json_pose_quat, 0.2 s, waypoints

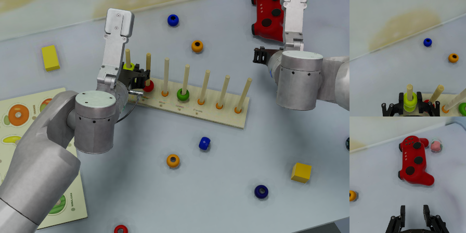R 542 -287 75, 63 -24 -74, -36 -93 0, 33. L 590 7 70, 69 -31 -65, -43 -90 -3, 24. Camera 131 44 842, 39 -12 -91, -28 -96 0
{"right": {"position": [0.542, -0.287, 0.075], "rotation": [0.068, 0.916, -0.169, 0.357], "gripper": 0.033}, "left": {"position": [0.590, 0.007, 0.070], "rotation": [0.081, 0.885, -0.206, 0.410], "gripper": 0.024}}

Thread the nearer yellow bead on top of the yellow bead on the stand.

{"right": {"gripper": 0.032}, "left": {"position": [0.589, 0.010, 0.063], "rotation": [0.079, 0.886, -0.205, 0.408], "gripper": 0.018}}
